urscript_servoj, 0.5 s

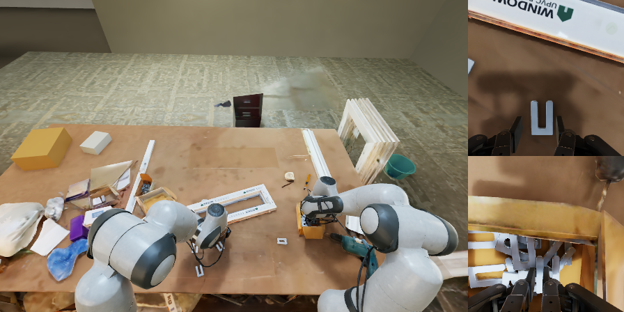R joints -31 22 23 -134 -16 148 96, 489 -409 39, -8 1 -100, -100 5 8, 14. L joints -26 15 -8 -145 5 160 -71, 374 91 34, 0 0 -100, 54 -84 0, 44. Camera -49 50 1151, 69 -4 -73, -3 -100 2
servoj([-0.5440, 0.3775, 0.3927, -2.3366, -0.2723, 2.5893, 1.6842]) # right
rq_move(216) # right
servoj([-0.4522, 0.2692, -0.1312, -2.5336, 0.0915, 2.7969, -1.2461]) # left
rq_move(129) # left

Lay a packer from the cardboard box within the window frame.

servoj([-0.5335, 0.3935, 0.3797, -2.3387, -0.2892, 2.6096, 1.6986]) # right
servoj([-0.4695, 0.3361, -0.1130, -2.5185, 0.1147, 2.8486, -1.2672]) # left
